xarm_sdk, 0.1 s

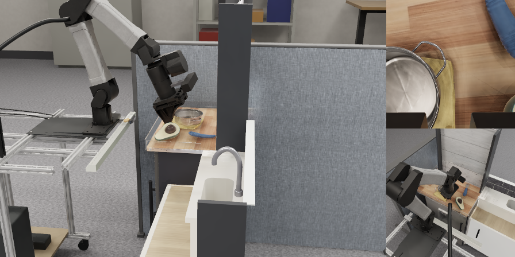R 216 7 20, 38 11 -92, -11 -98 -17, 7. Camera 474 -1363 513, -12 93 -35, 99 13 0
arm.set_servo_cartesian([216.2, 6.7, 20.5, -169.7, -21.0, -10.4])
arm.set_gripper_position(86)

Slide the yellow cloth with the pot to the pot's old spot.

arm.set_servo_cartesian([215.6, 6.1, 21.4, -170.1, -21.1, -10.5])
arm.set_gripper_position(0)
